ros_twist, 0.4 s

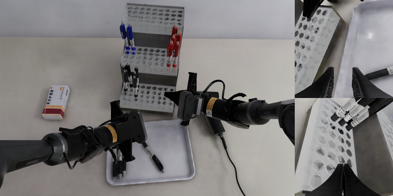R 423 -36 75, 45 80 -38, 74 -11 66, 0. L 304 59 86, 54 -47 -70, -84 -29 -45, 23. Camera 12 5 718, 52 4 -85, 4 -100 -2

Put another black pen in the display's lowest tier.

right_twist: {linear: {x: 0.000, y: -0.001, z: 0.000}, angular: {x: 0.00, y: 0.00, z: 0.00}}
right_gripper: {position: 0.000}
left_twist: {linear: {x: -0.036, y: -0.018, z: -0.017}, angular: {x: 0.54, y: 0.03, z: -0.44}}
left_gripper: {position: 0.022}
